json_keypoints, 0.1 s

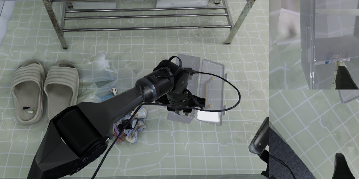R 153 -271 161, 39 12 -91, 78 -57 26, 30. L 290 -104 61, -2 -29 -96, -22 -93 29, 23. Camera 9 49 761, 45 0 -89, -1 -100 0
{"right": {"points": [106.1, -286.1, 270.5, 133.5, -257.1, 154.5, 172.9, -285.8, 167.6]}, "left": {"points": [291.9, -68.7, 175.7, 284.9, -123.5, 67.1, 294.1, -83.6, 54.8]}}

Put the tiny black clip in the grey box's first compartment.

{"right": {"points": [106.2, -286.1, 270.4, 133.7, -257.2, 154.4, 173.0, -285.8, 167.5]}, "left": {"points": [300.4, -45.2, 211.0, 294.7, -97.8, 101.3, 303.5, -58.6, 90.0]}}
